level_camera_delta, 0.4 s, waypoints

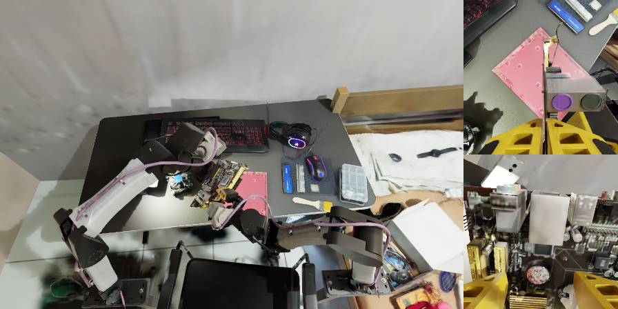R -72 795 362, -71 10 70, 47 -67 57, 49. L -75 702 421, 51 80 31, 66 -14 -74, 2. Camera 972, -2 83 56, 100 3 0

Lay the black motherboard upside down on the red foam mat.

R508519496497501493501 L510468507506496487498
